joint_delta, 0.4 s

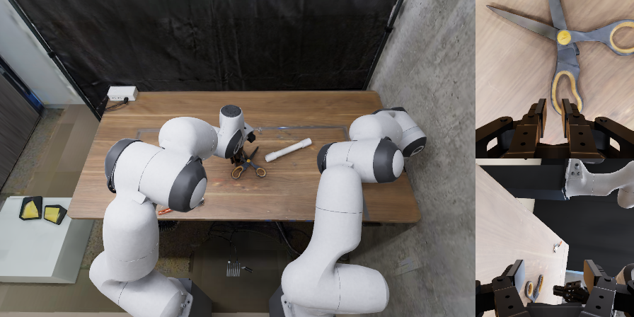R joints -5 58 -45 -87 53 50 47, 423 -408 137, -35 90 -25, -13 21 97, 58. L joints -30 24 5 -121 -5 145 -21, 529 11 77, 0 -1 -100, -71 -70 1, 16. Camera -97 -27 1106, 53 2 -85, 1 -100 -2

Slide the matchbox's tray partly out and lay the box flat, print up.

R601434422397481645550501 L497492504499505491495501
